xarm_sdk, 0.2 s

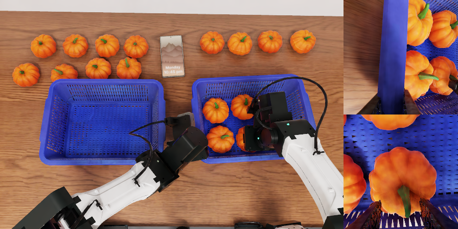R 277 -212 71, 22 3 -97, 4 -100 -2, 35. L 268 -50 92, 53 -45 -72, 6 -82 56, 17. Camera 46 35 896, 35 -1 -94, 1 -100 1
right.set_servo_cartesian([277.0, -211.8, 70.5, -178.7, -13.0, 1.8])
right.set_gripper_position(339)
left.set_servo_cartesian([268.2, -49.5, 92.1, 141.9, -24.2, 21.7])
left.set_gripper_position(162)

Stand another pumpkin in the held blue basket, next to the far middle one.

right.set_servo_cartesian([312.7, -230.4, 133.2, -177.5, -20.8, 2.3])
right.set_gripper_position(337)
left.set_servo_cartesian([267.7, -48.5, 90.2, 142.6, -23.7, 21.6])
left.set_gripper_position(0)
